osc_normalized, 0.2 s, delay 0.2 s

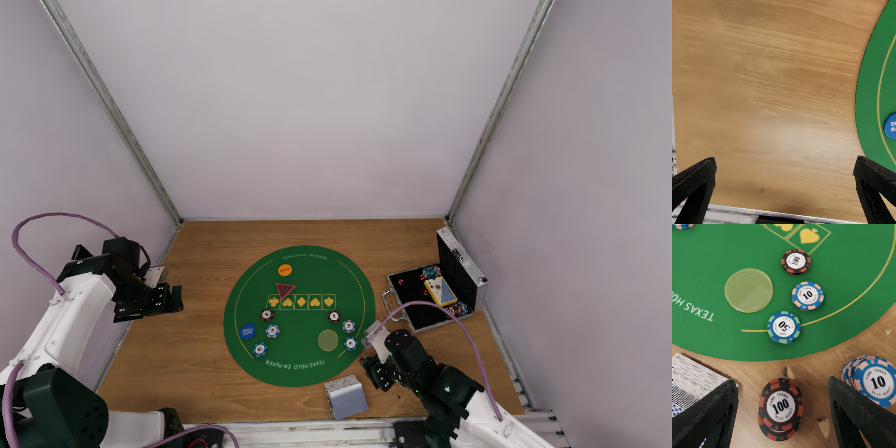R 169 -160 84, 52 44 -73, 63 -77 -1, 57. L 267 384 159, 16 3 -99, 17 -99 0, 88. Camera -64 -50 817, 69 -3 -72, -3 -100 1

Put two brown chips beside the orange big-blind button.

[0.000, -0.004, -0.033, 0.001, -0.005, 0.008, -0.31, 0.000, 0.000, 0.000, 0.000, 0.000, 0.000, -1.00]
